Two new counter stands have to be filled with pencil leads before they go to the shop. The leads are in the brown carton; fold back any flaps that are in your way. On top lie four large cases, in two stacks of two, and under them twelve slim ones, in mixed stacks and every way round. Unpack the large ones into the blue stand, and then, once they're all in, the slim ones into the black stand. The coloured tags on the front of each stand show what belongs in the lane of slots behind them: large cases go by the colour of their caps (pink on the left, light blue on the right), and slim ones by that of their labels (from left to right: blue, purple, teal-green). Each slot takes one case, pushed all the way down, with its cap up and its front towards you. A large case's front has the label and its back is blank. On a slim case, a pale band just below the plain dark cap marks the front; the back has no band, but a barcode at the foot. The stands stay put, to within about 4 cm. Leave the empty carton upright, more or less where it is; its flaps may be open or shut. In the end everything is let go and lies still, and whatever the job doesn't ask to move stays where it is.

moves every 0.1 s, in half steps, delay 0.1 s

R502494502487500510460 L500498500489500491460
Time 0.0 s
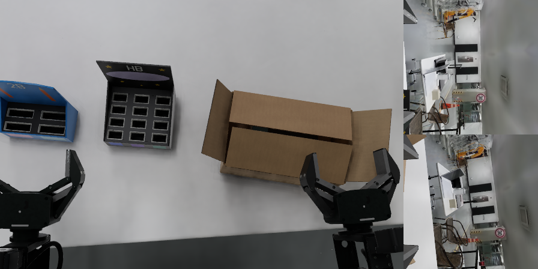C576 R556653286492499600599512509107e567642145 L439641285501486599600505499107e447643144

R503488504474502519460 L502494500476498479460
R505474505473502521460e532500506 L502484498475498475461e473494487
R505474505473502523467e544502517 L500482498475498477480e456496497
R503474506474500519480 L508486499474500479494
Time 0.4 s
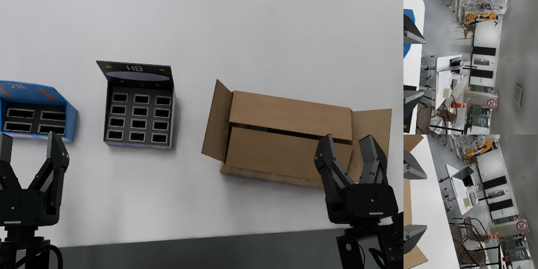C576 R556652287491520598595530503055e569643147 L439641285499507600599488502061e445642143

R505470509473500521490 L506480501477500477500
R509470509473502521500e514510550 L500480502477498477500e476508533
R511468511475504521500e517510560 L496478503476496479500e471510543
R511472511476502519500 L498480504476498481500
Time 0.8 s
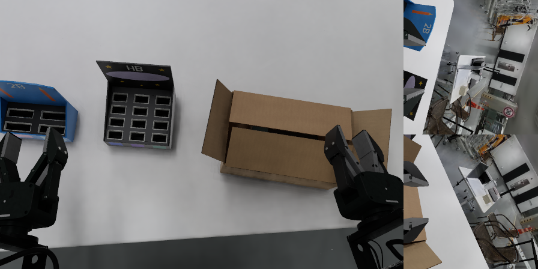C576 R556649287487539591589545494046e571645156 L441640285501527596596471507061e443644150

R510470513475502521500 L496478503477498477500
R515472512474500519500e496506586 L493480505477496477500e514514584
R517478510474498517500e516498586 L489480507476494481500e503508593
R523488507473494511500 L489490507474496485500
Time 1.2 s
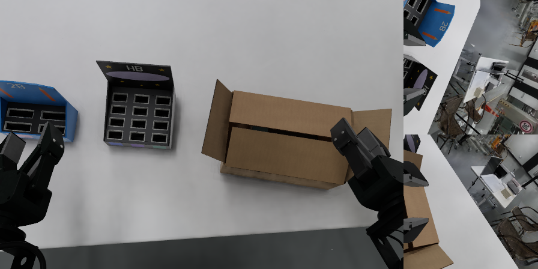C576 R557645287479556580582555484046e571645171 L442638284506546589590458515061e444646165

R522492505473490509500 L489490509474496485500
R524496503473486505500e586476559 L489494511469494488500e481488594
R525504497474480501500e620464541 L488500513467496490500e453484573
R523514491472478495500 L495506511468498494500
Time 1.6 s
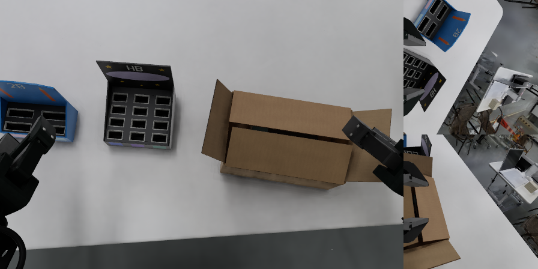C576 R560645286467569564581555482046e582641184 L440637285509564577585455528061e439644182

R519512494476482497500 L497508510472498497500
R514508498482486498500e584454520 L503506506478500497500e377466499
R515506496484488498500e587448514 L498510502478500501500
R515510490482486496500 L502514498478502501500
